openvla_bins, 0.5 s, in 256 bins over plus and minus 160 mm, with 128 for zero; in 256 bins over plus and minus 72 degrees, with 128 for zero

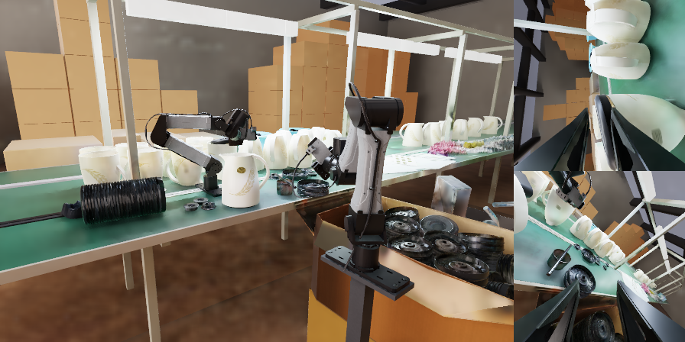R 231 -42 1118, -19 -22 96, 70 -72 -3, 52. L -95 -171 1514, 8 -2 100, 7 100 1, 32. Camera 418, 0 -97 -24

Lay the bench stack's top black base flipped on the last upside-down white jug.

128 128 128 128 128 128 136 128 128 128 128 128 128 82
